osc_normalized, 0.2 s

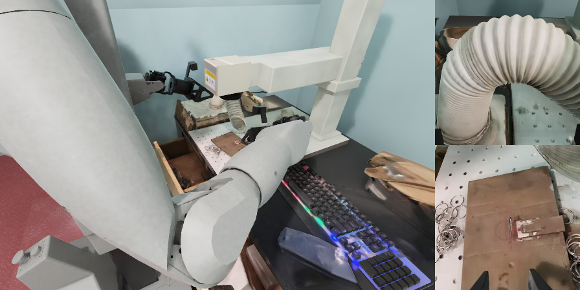R 495 -33 64, -23 78 -59, 97 10 -23, 27. L 451 228 161, 94 -3 -34, -2 -100 3, 89. Camera 114 -562 508, 36 73 -59, 90 -44 0

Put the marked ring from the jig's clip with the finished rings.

[0.005, 0.038, -0.010, -0.001, 0.014, 0.042, 0.41, 0.000, 0.000, 0.000, 0.000, 0.000, 0.000, -0.98]
